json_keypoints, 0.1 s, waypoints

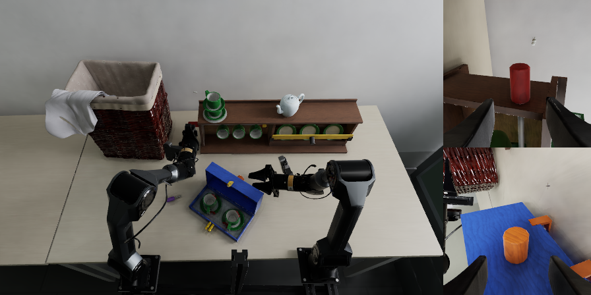R 286 -107 98, 26 90 -34, -26 -27 -93, 51. L 471 121 167, 95 -6 -31, 31 -1 95, 43. Camera -158 4 998, 55 0 -83, -3 -100 -3
{"right": {"points": [254.7, -215.9, 138.5, 294.9, -97.7, 130.6, 276.4, -117.1, 64.9]}, "left": {"points": [357.2, 127.5, 203.4, 481.0, 120.3, 196.9, 461.6, 120.9, 136.6]}}

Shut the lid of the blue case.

{"right": {"points": [257.0, -208.9, 137.0, 297.1, -90.5, 129.1, 278.3, -110.3, 62.8]}, "left": {"points": [357.8, 127.7, 203.4, 481.6, 121.5, 196.9, 461.9, 121.6, 136.0]}}
